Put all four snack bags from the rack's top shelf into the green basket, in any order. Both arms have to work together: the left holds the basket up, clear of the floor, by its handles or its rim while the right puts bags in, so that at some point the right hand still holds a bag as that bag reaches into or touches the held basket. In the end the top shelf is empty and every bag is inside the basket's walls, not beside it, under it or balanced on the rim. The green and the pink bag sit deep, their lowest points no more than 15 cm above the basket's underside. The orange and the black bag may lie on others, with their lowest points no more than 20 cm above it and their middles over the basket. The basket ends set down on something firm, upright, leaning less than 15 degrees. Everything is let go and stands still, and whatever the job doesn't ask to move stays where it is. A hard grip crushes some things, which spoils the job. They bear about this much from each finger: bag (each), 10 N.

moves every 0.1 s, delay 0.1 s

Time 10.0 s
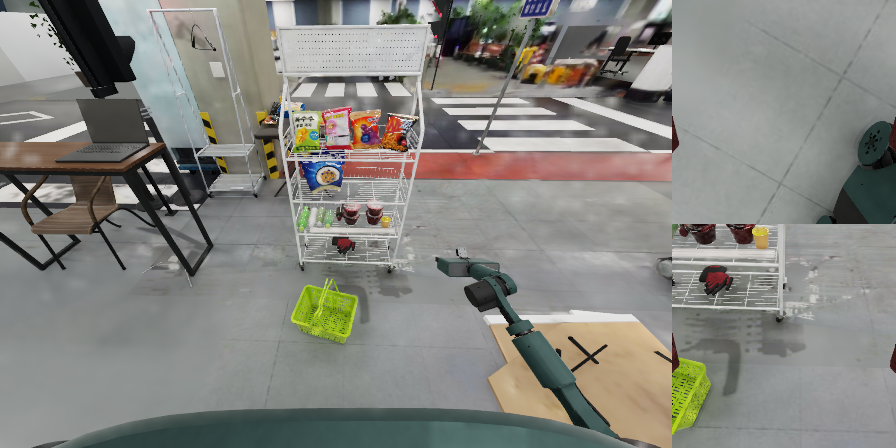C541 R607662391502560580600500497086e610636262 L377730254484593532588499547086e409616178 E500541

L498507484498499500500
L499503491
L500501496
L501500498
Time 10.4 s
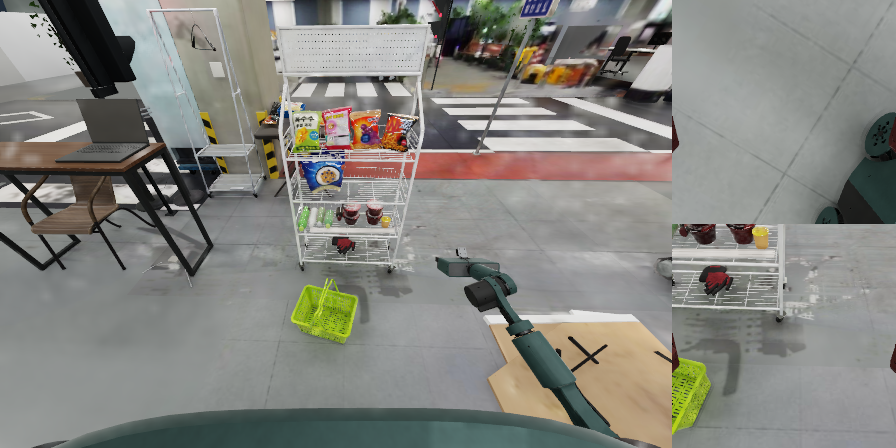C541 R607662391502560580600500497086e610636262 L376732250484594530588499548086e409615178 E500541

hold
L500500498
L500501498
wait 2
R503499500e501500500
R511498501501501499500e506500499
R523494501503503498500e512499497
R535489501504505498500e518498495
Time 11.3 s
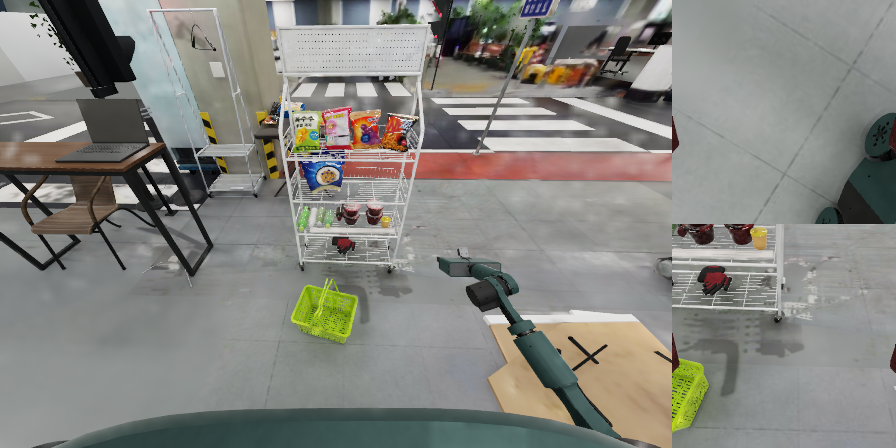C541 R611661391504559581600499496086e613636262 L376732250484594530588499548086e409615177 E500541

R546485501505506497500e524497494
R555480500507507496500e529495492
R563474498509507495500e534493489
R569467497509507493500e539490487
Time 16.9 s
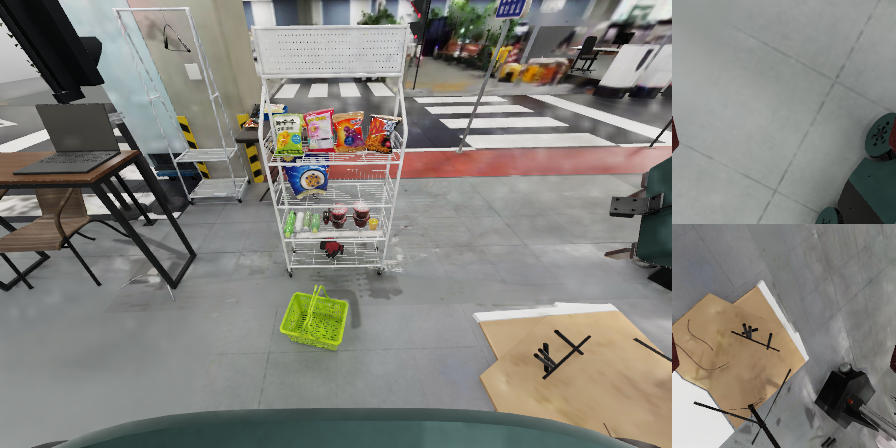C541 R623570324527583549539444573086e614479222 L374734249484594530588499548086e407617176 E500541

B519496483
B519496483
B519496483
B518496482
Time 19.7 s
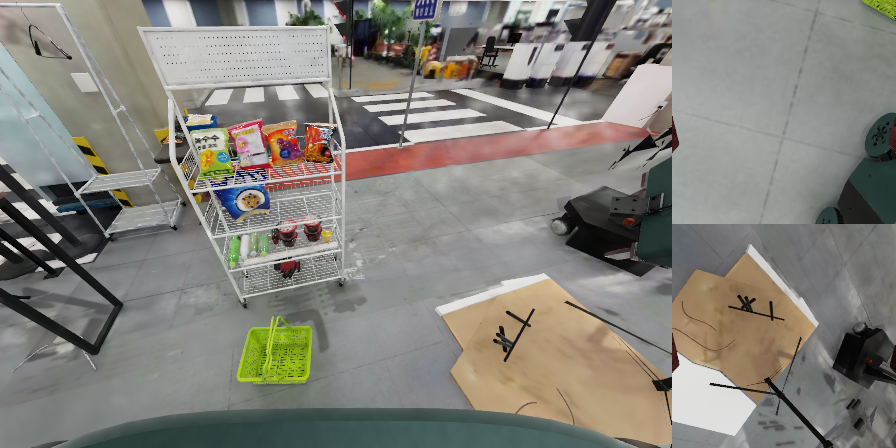C540 R622567324527583549539444573086e613477223 L373731248484594530587499548086e407614175 E500541

B519496483
B519496483
B518496483
B518496483
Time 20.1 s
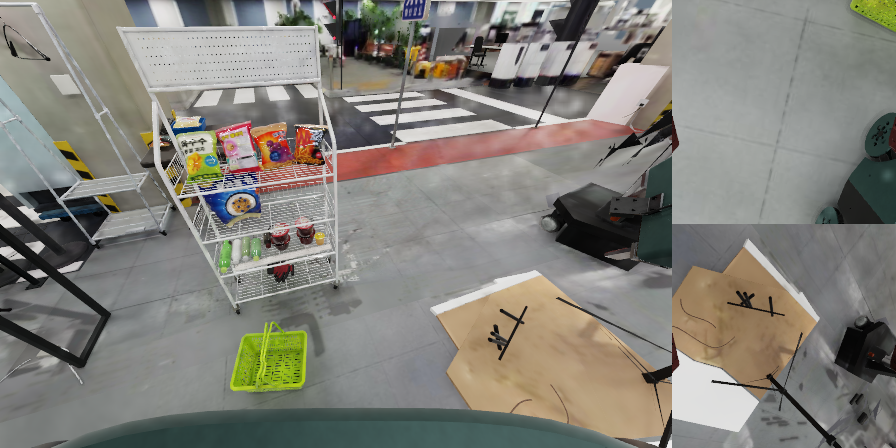C540 R621568324527583549539444573086e612477222 L372732249484594530588499548086e405615176 E500541

B518496483
B518496483
B519496483
B519496483
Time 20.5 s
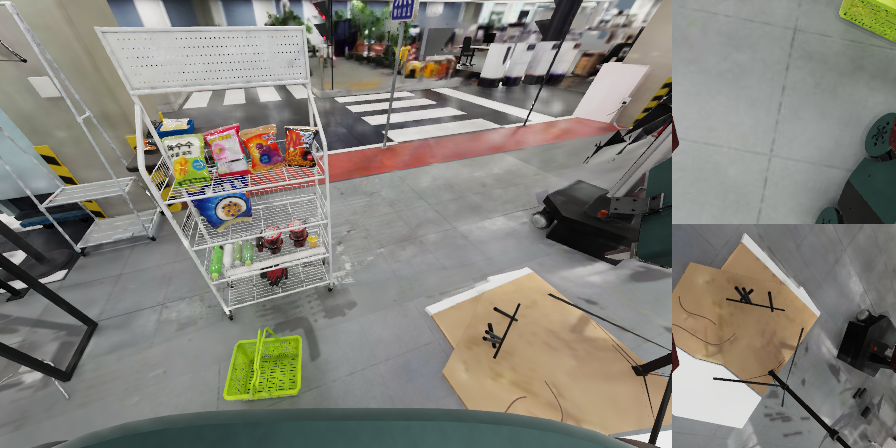C540 R621568325527583549539444573086e612477223 L372732250484594530588499548086e405615177 E500541

B519496482
B519496482
B518496482
B518496483
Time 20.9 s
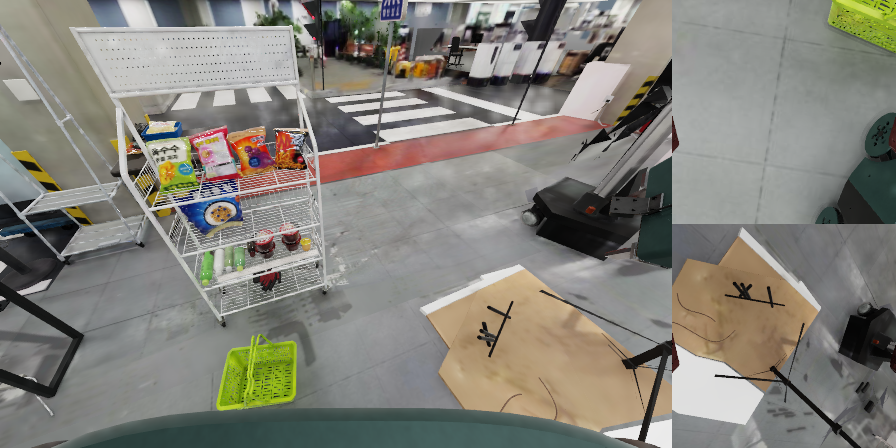C541 R626573321527583549540444572086e616483219 L376738247484594530588499548086e409620174 E500541

B518496483
B518496483
B519496483
B519496483
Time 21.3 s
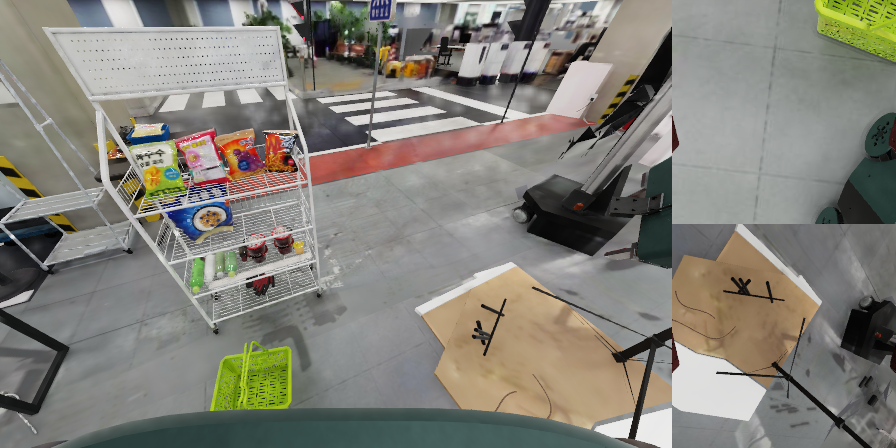C540 R622567325527583549539444573086e613476224 L373731248484594530587499549086e407614176 E500541

B519496483
B519496483
B519496483
B518496483
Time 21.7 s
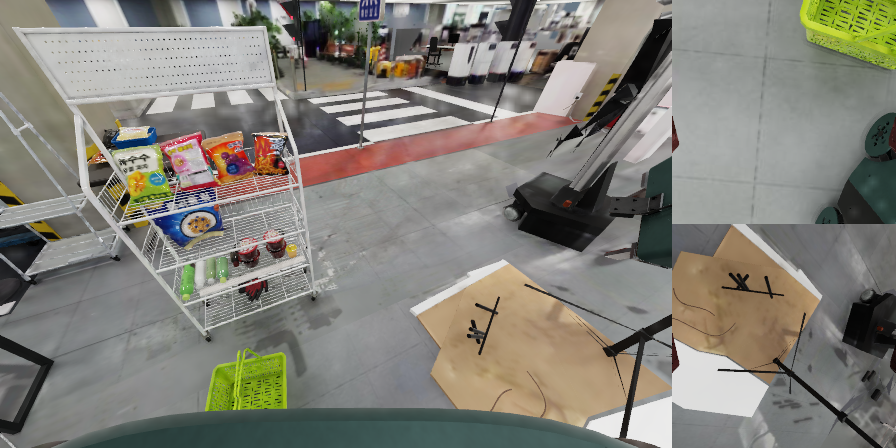C540 R621567327527583549539444573086e612477225 L372731251484594530588499548086e406614179 E500541

B518496482
B518496482
B519497483
B519497483
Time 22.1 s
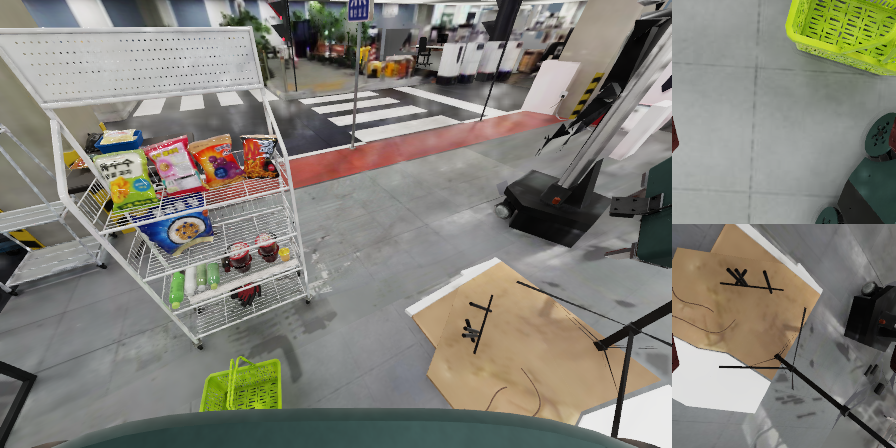C541 R621570325527583549539444573086e611479223 L371734250484594530588499548086e404617177 E500541

B519497483
B519496483
B519496483
B519496483
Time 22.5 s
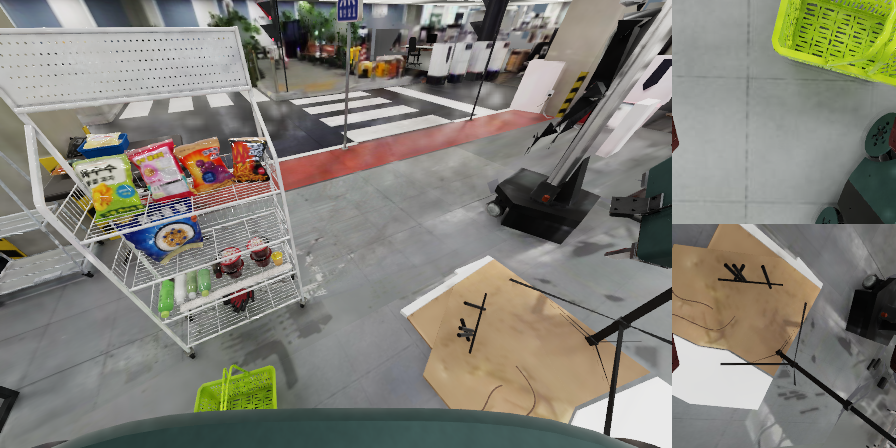C541 R620570323527583549539444573086e611479221 L371734247484594530588499548086e404617175 E500541

B519496483
B518496482
B518496482
B518496483
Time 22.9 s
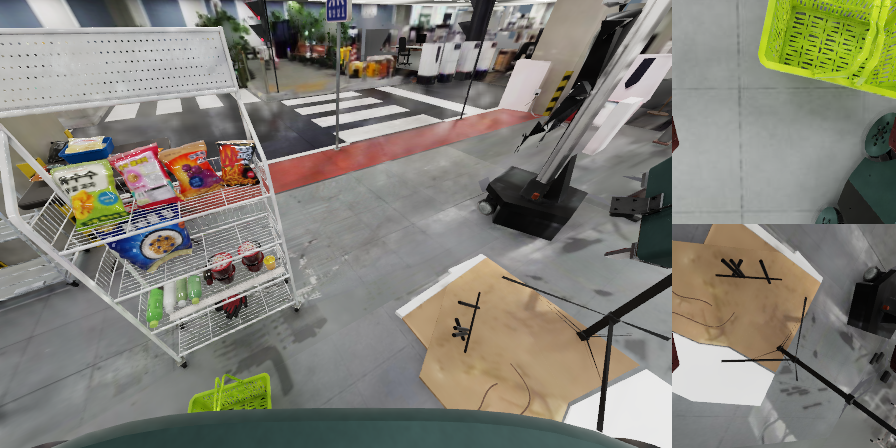C540 R621569323528583549540444572086e611478221 L372733250484594530588499547086e404616177 E500541

B519496483
B519496483
B519496483
B519496483
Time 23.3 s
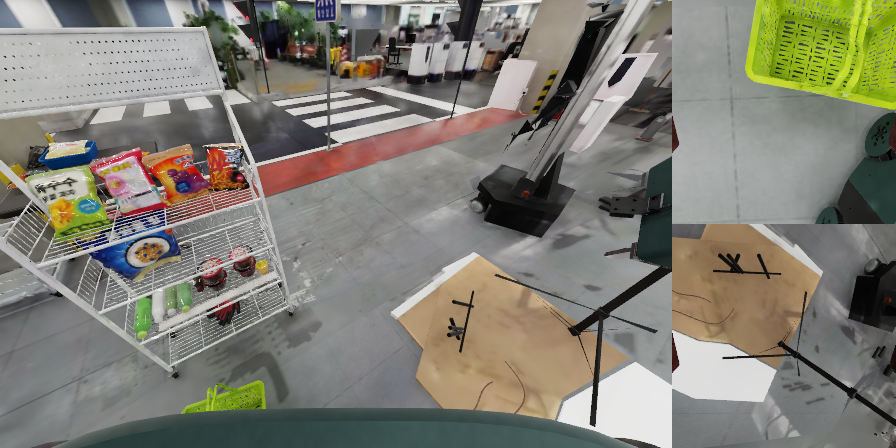C541 R619570322528583549540444572086e609479220 L370734248484594530588499547086e402617175 E500541

B519497483
B519497483
B518497483
B518496483
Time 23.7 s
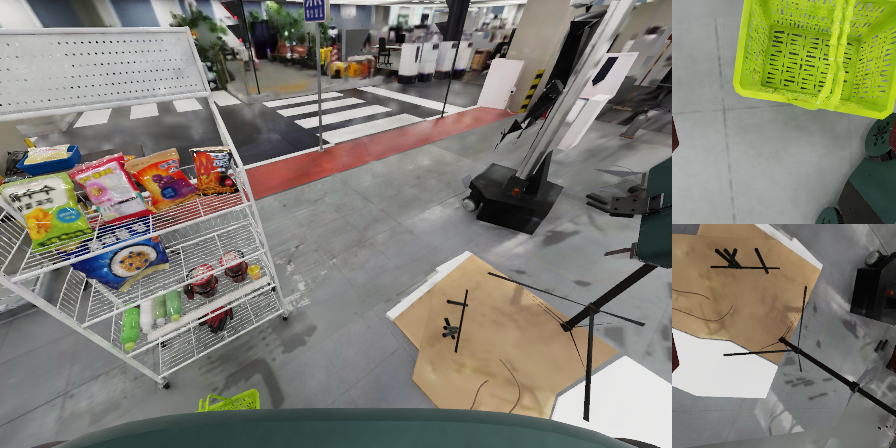C540 R620563324527583549539444573086e611473223 L371728249484594530588499548086e404610177 E500541

B518496482
B519496482
B519496483
B519496483
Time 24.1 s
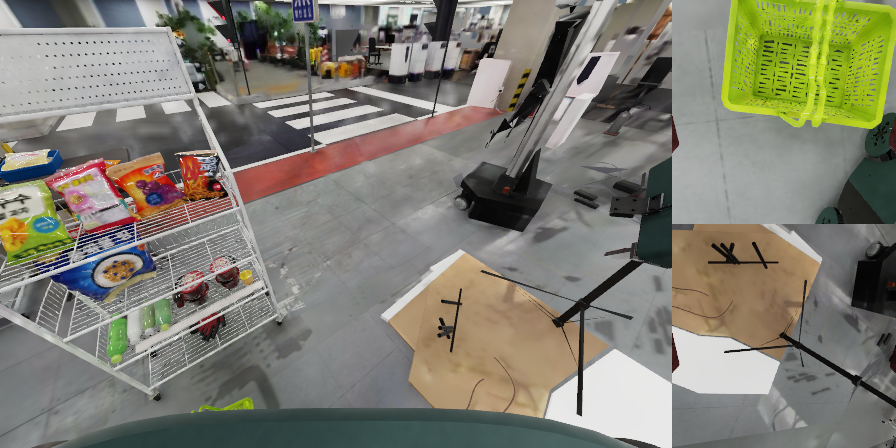C541 R622570325527583549540444572086e612479223 L373734251484594530588499548086e405617178 E500541

B519496483
B519497483
B519497483
B519497483
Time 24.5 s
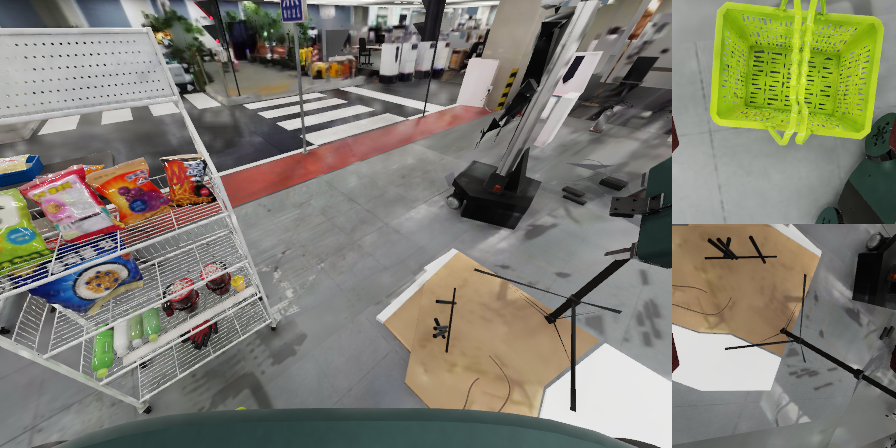C541 R625568324527583549539444573086e615478223 L376733250484594530588499548086e408616177 E500541

B519496483
B518496482
B518496482
B514497487
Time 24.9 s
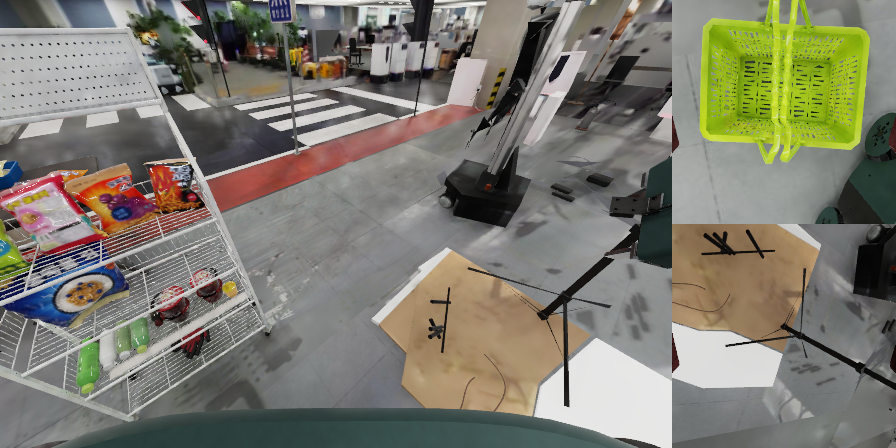C541 R623567322527583549540444573086e613477220 L373732247484594530588499548086e406614173 E500541

B509499492
hold
hold
hold
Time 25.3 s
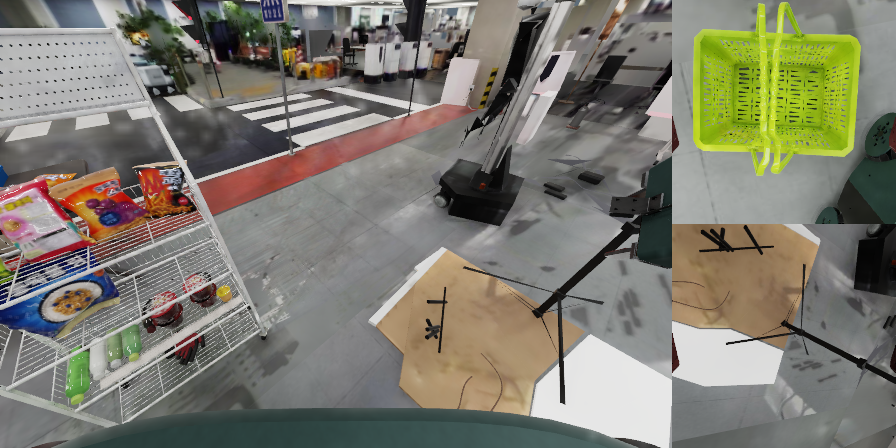C540 R627567325527583549539444573086e618476223 L378731250484594530588499548086e411614177 E500541

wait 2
L499505500498500499500
L498511500497501498500
L495525502494501496492
L492537504490501495492
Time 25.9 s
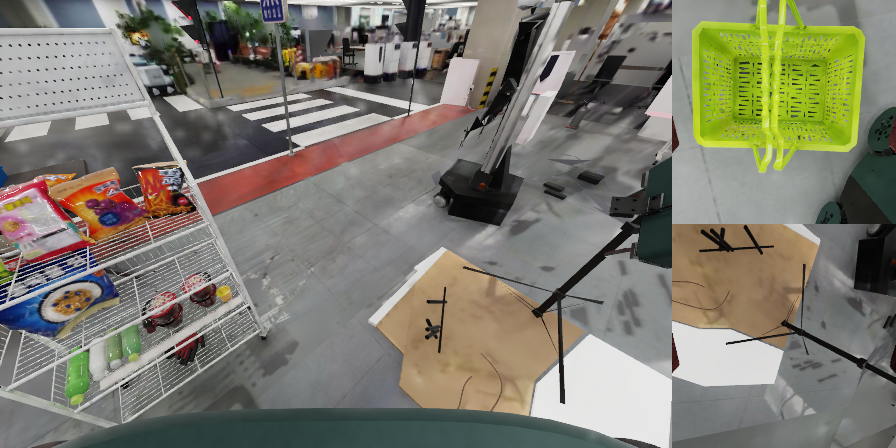C540 R627567325527583549539444573086e618476223 L377737248487596525588499548083e404618182 E500541

L488549508487502494488
L487557509485503492490
L488550510488502493489
L489540510492501496492
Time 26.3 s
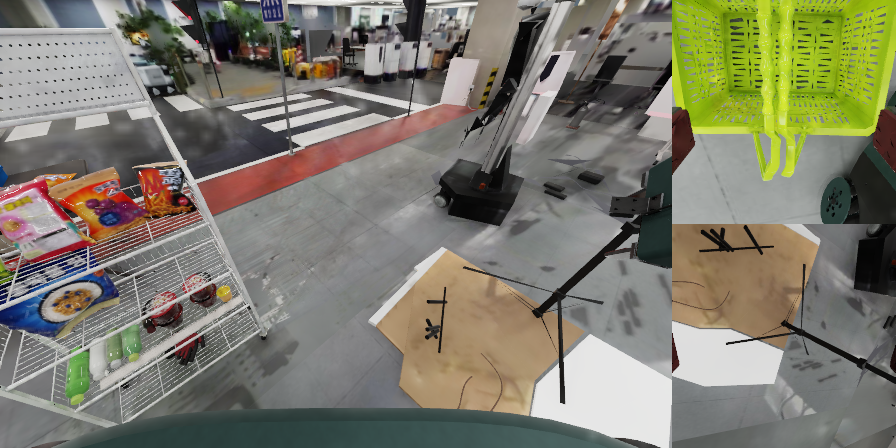C540 R627567325527583549539444573086e618476223 L372759249498600505589500545069e388628200 E500541

L494533506495501497500
L498527507
L498525504
L500525504
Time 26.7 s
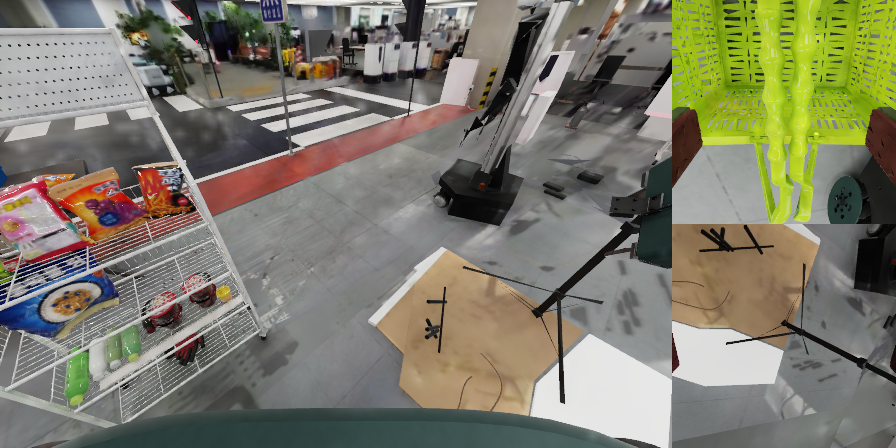C540 R627567325527583549539444573086e618476223 L371772250500600500590500545066e384634217 E500541

L501520504
L500515505
L500508503500500500460
L500502503500500500460
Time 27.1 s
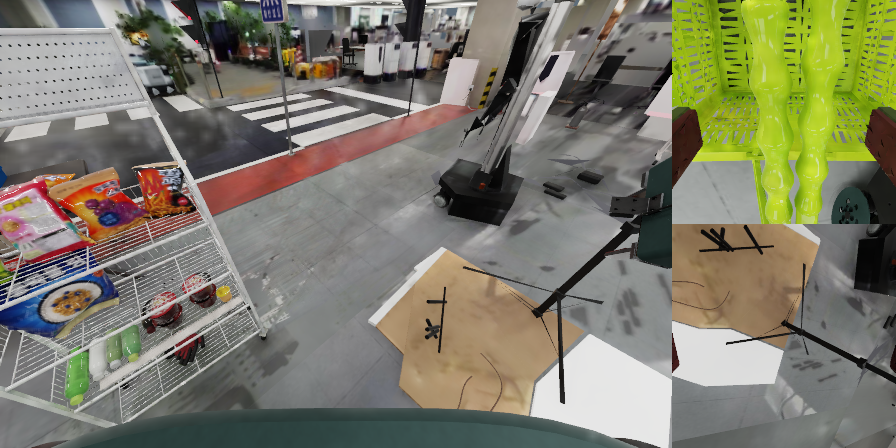C540 R627567325527583549539444573086e618476223 L371778250500600500590500545059e385637227 E500541

L500500501500500500460
L500499500500500500467
L500500500500500500479
L500500500500500500489
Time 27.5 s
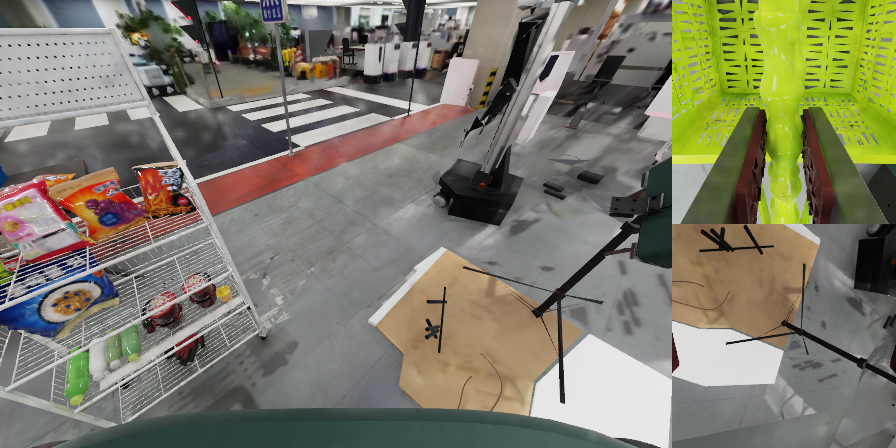C540 R627567325527583549539444573086e618476223 L371778251501600500590499545013e385637228 E500541

L500500501500500500489
L500500500500500500489
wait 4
L500494500
L500489500
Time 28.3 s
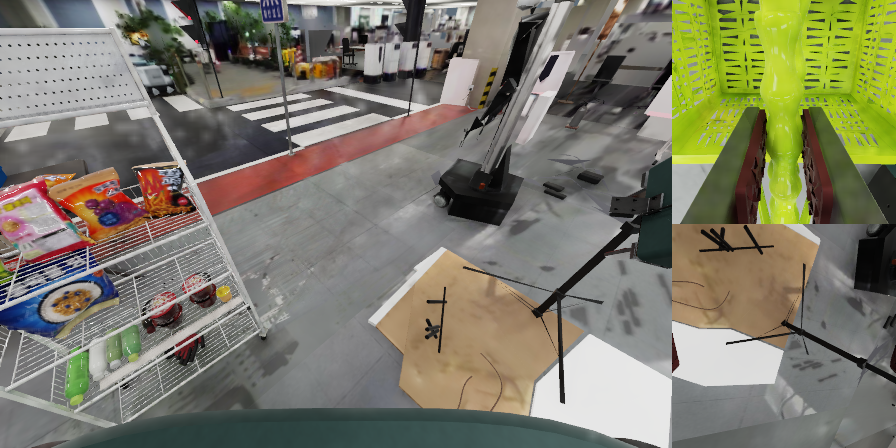C540 R627567325527583549539444573086e618476223 L372777252501600500590499544013e385636225 E500541

L500477498
L500467497
L499460495
L499457495
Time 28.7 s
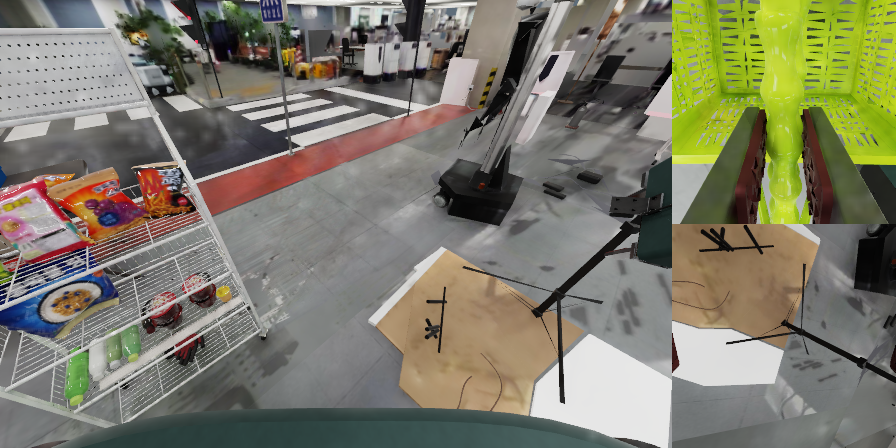C540 R627567325527583549539444573086e618476223 L372765253501600501589499545013e383632211 E500541

L500456496
L501456497
L503453498
L505450499
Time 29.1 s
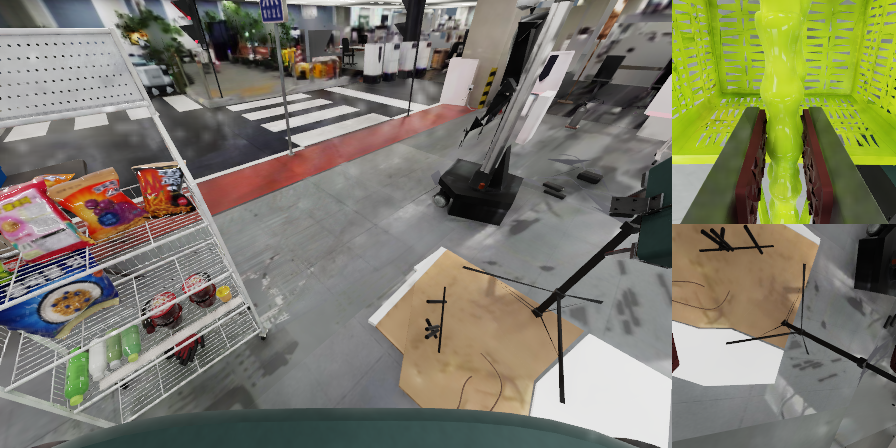C540 R627567325527583549539444573086e618476223 L373748253501600501590499545013e381626198 E500541

L509445501
L511441501
L511440502
L511440503
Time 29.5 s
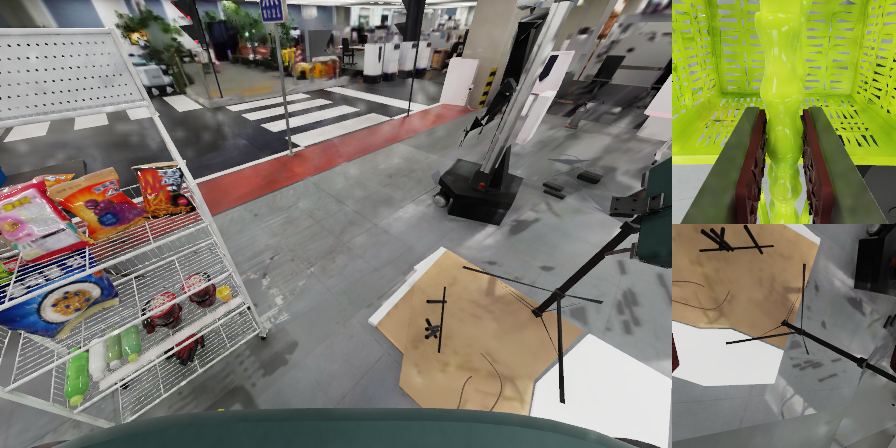C540 R627567325527583549539444573086e618476223 L377721254501600500590499544013e380617187 E500541

L512440504
L512442503
L509451503
L508460502
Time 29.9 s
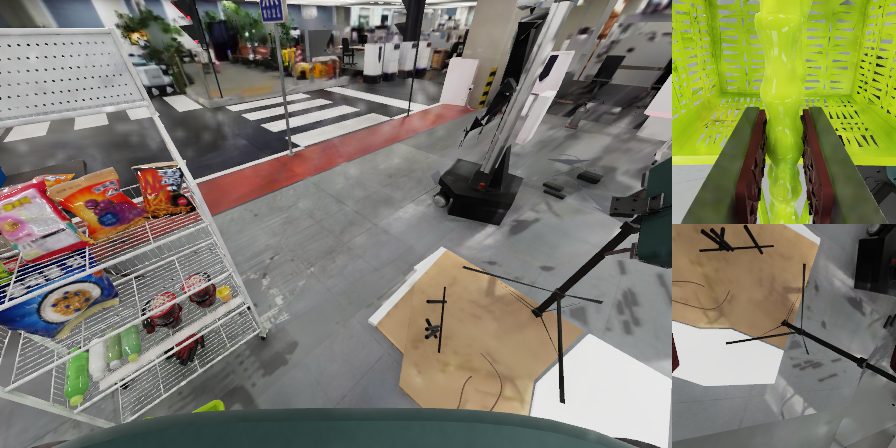C540 R627567325527583549539444573086e618476223 L381699255501600500589499545013e380613183 E500541

L505474502
L503484501
L501493500
hold
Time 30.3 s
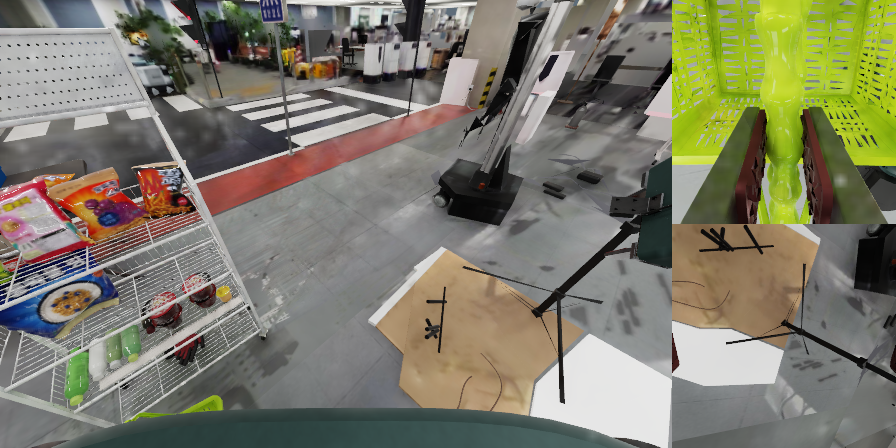C540 R627567325527583549539444573086e618476224 L383689256501600500590499545013e380613182 E500541

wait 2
B503504506
B506508511
B508513516
B509515517
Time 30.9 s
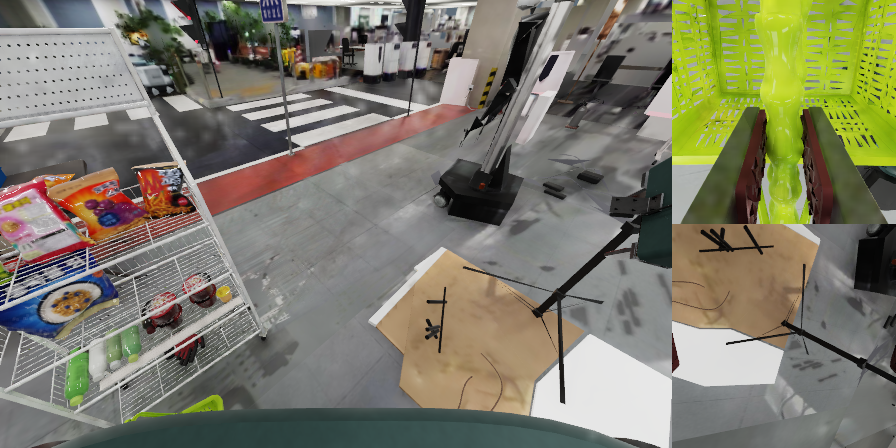C540 R626567326527583549539444573086e617476224 L383689256501600500589499545013e379613182 E500541

B509517518
B508517519
B508517519
B508517519
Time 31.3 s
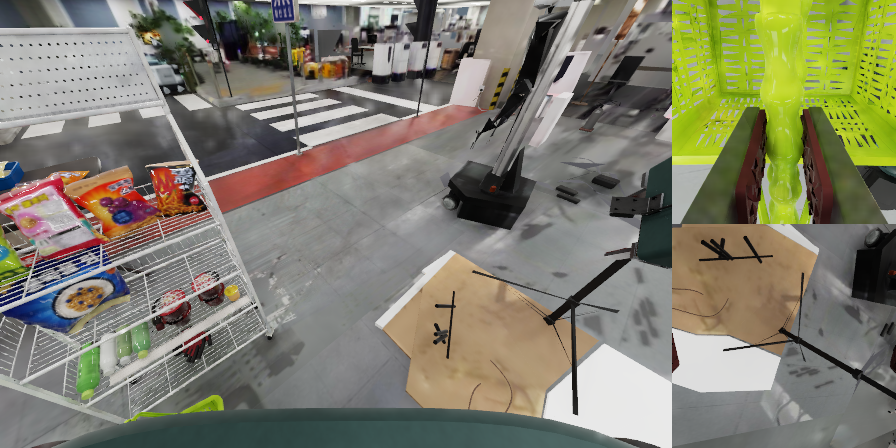C540 R620571327527583550538444573086e612480225 L377693255501600500589499545013e374617181 E500541

B508517519
B509517519
B509517520
B509517520
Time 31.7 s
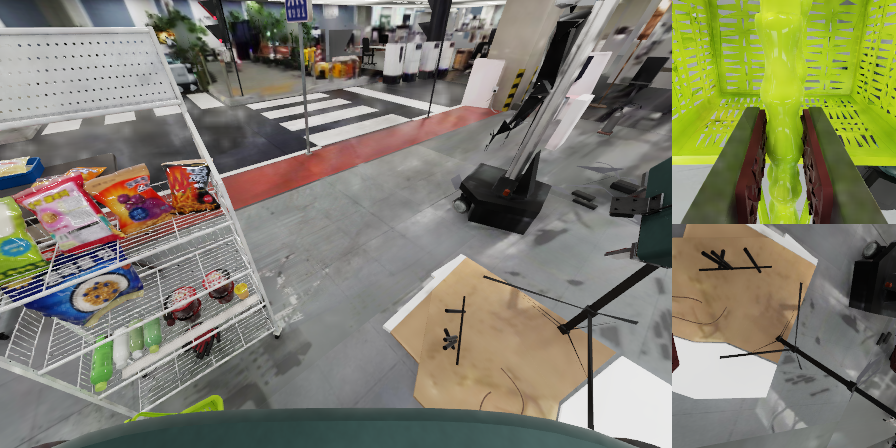C540 R619569325527583549539444573086e609478223 L375691256501600500590499544013e371614182 E500541

B509517519
B508517519
B508517519
B508517519
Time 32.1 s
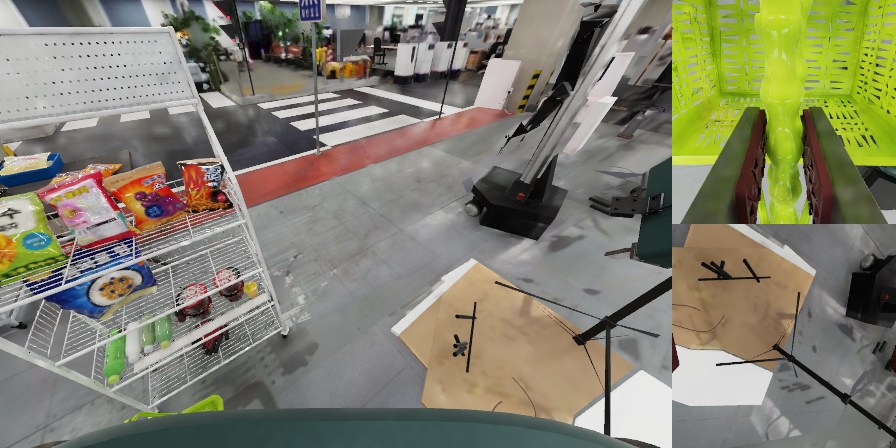C540 R620569326526583550538444574086e613479224 L378691251501600500589499546013e376615177 E500541

B509517519
B509517519
B509517519
B509517519
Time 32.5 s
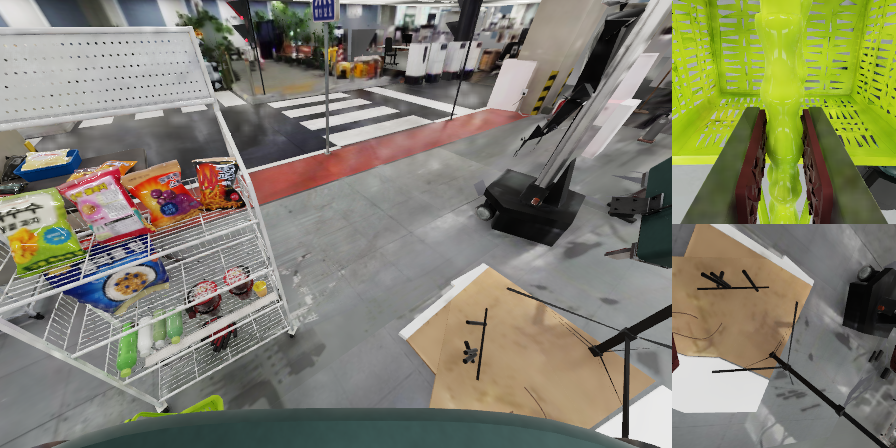C540 R619567323527583549539444573086e610476221 L375689253501600500590499544013e372613179 E500541

B509517519
B509517519
B508517520
B508517520
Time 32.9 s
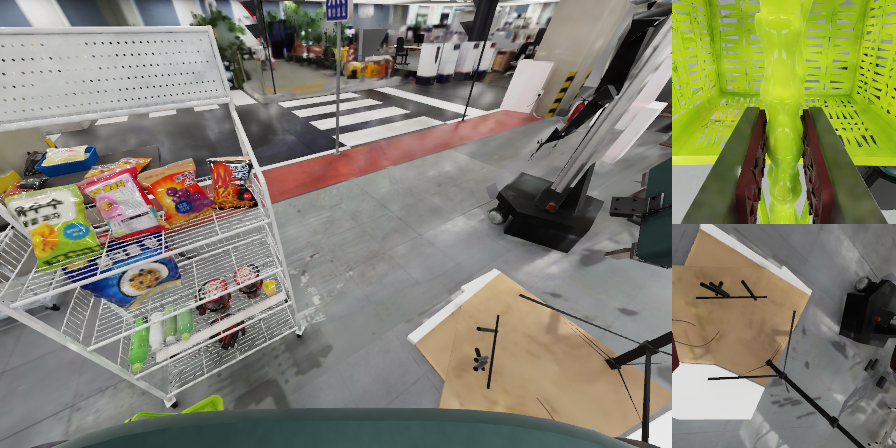C540 R619568325527583550539444573086e611478223 L376690253501600500589499545013e373614179 E500541

B508516520
B509516519
B509517519
B509517519
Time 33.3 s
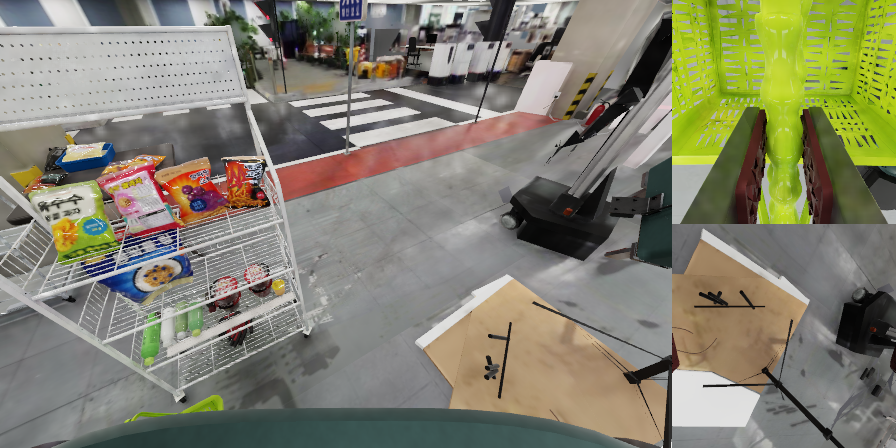C541 R619568324527583549539444573086e610478223 L376691254501600500589499545013e372614180 E500541

B509517519
B509517519
B509517519
B509517519
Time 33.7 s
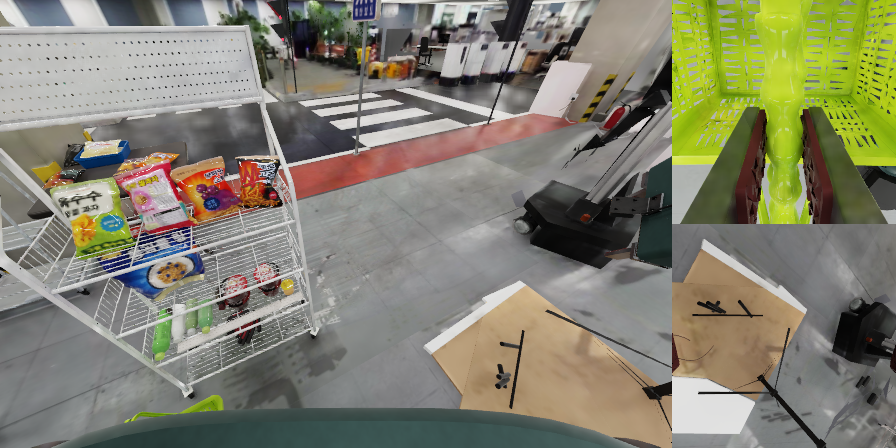C541 R619571327526583550538444573086e612481225 L377694253501600500589499546013e375617179 E500541

B509517519
B508517519
B508517519
B508517519
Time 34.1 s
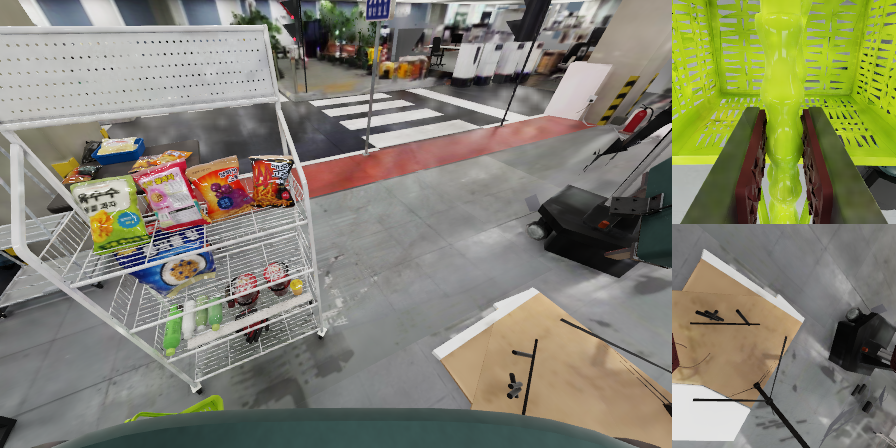C541 R621569325527583550538444573086e613478223 L378691253501600500589499545013e376615179 E500541

B509517519
B509517519
B509517519
B509517520
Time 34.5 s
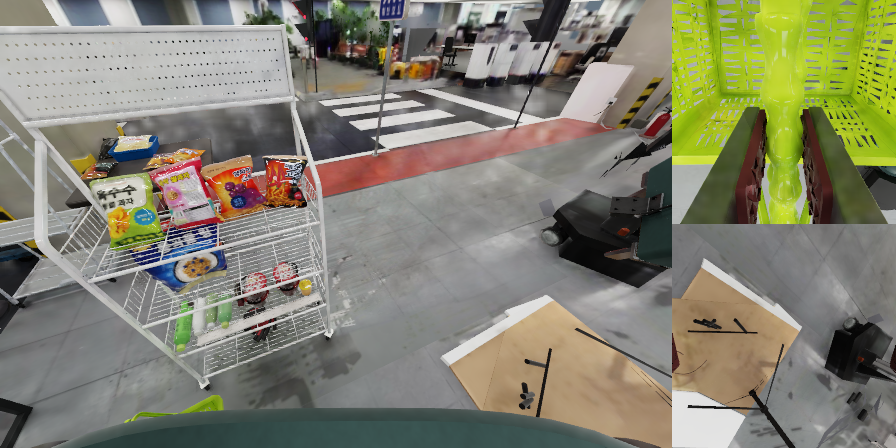C540 R624570321527583549539444573086e615479219 L380692251501600500589499545013e377616177 E500541

B509517520
B509517519
B509517519
B509517519
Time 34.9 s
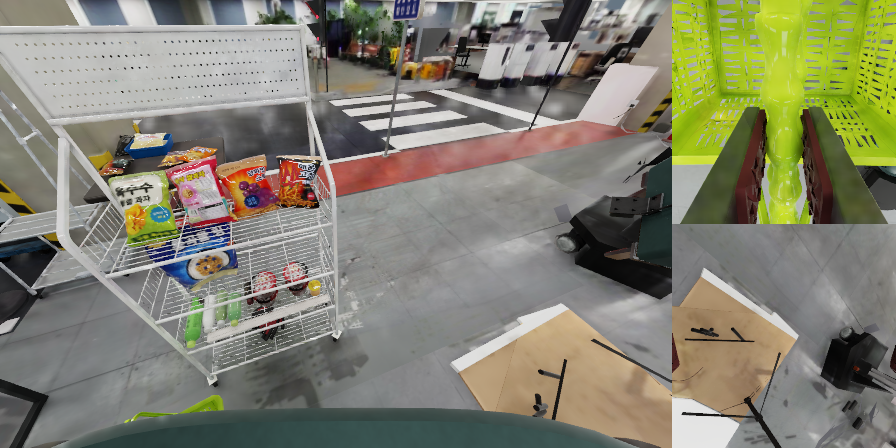C541 R621567326527583549539444573086e612477224 L378690256501600500590499545013e374613182 E500541

B509517519
B509517519
B509517519
B509517519
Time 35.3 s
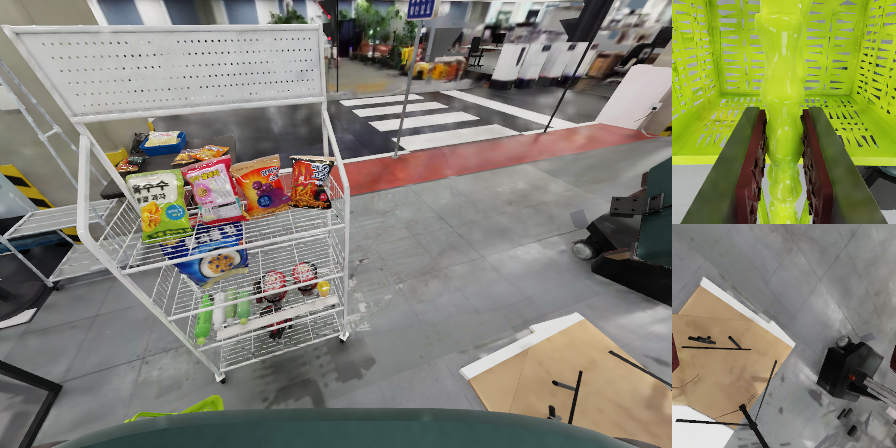C540 R619567327526583550538444574086e612476225 L377689253501600500589499546013e375613179 E500541

B509516519
B509516520
B509516520
B509517519
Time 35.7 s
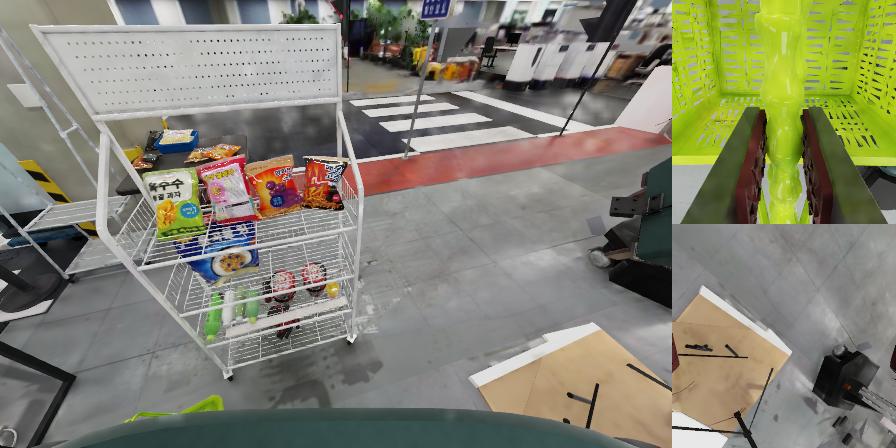C541 R623572324526583550538444573086e616481222 L381694250501600500589499546013e378618176 E500541

B509517519
B509517519
B509517519
B509517519
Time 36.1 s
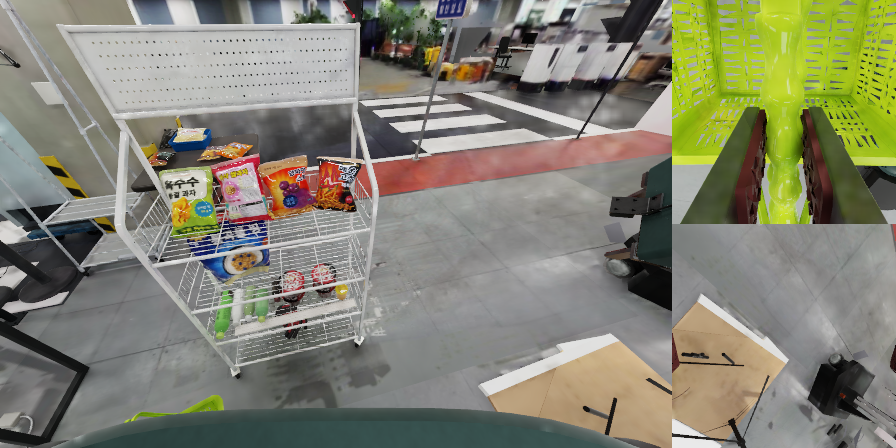C540 R619564328526583550538444574086e612473226 L377686254501600500589499546013e375609180 E500541

B509517519
B509517519
B509517519
B509517519
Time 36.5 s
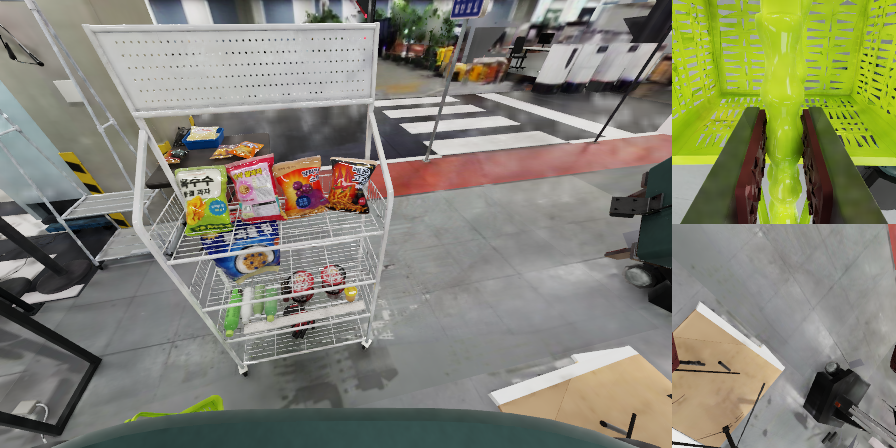C541 R623570323527583550539444573086e614479221 L380692251501600500589499545013e377616177 E500541

B509517520
B509517520
B509517519
B509517519
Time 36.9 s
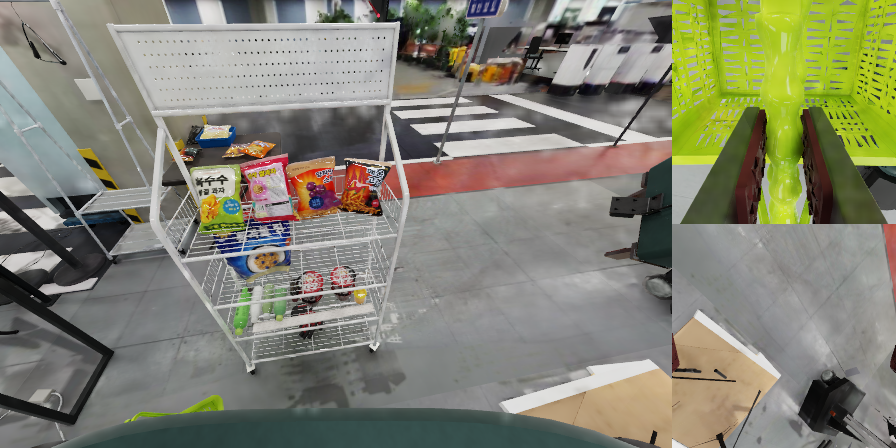C540 R618570324527583549539444573086e609480222 L374692255501600500590499544013e370616181 E500541

B509517519
B509517519
B509517519
B509516519
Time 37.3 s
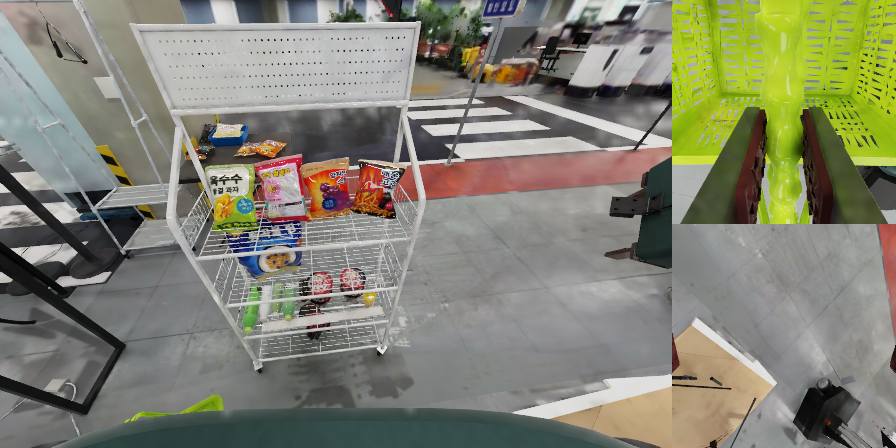C540 R620569324527583550539444573086e612479222 L377691252501600500589499545013e374615179 E500541

B509516520
B509516519
B509517519
B509517519
